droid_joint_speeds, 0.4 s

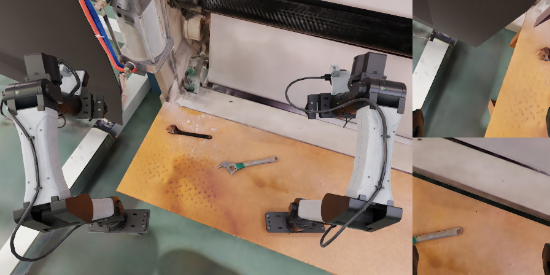R joints -12 78 98 -84 -6 -12, 280 -349 315, 46 2 -89, 4 -100 -1, 98. L joints 14 76 98 -84 6 11, 271 357 319, 47 1 -88, 2 -100 0, 98. Camera -141 -4 926, 46 1 -89, 1 -100 0

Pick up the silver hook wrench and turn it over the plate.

[0.20, -0.02, -0.20, 0.02, 0.06, -0.33, 0.44, 0.00, 0.00, 0.00, 0.00, 0.00, 0.00, 0.00]
